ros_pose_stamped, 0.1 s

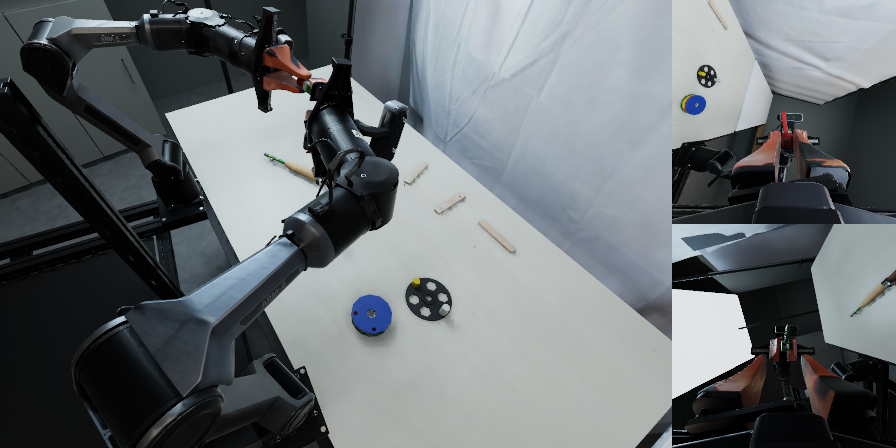R 232 -33 407, 27 96 -10, -25 -3 -97, 42. L 244 42 401, 38 -92 -9, 24 0 97, 13. Camera 14 -423 688, 33 51 -79, 84 -54 1
right_pose: {position: {x: 0.2319, y: -0.0331, z: 0.4065}, orientation: {x: -0.719, y: 0.188, z: -0.015, w: 0.669}}
right_gripper: {position: 0.0417}
left_pose: {position: {x: 0.2444, y: 0.0425, z: 0.4011}, orientation: {x: 0.704, y: 0.226, z: 0.054, w: 0.672}}
left_gripper: {position: 0.0125}

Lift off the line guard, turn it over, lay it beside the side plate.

right_pose: {position: {x: 0.2373, y: -0.0306, z: 0.4043}, orientation: {x: -0.714, y: 0.193, z: -0.011, w: 0.672}}
right_gripper: {position: 0.0405}
left_pose: {position: {x: 0.2454, y: 0.0432, z: 0.4005}, orientation: {x: 0.698, y: 0.232, z: 0.049, w: 0.676}}
left_gripper: {position: 0.0000}
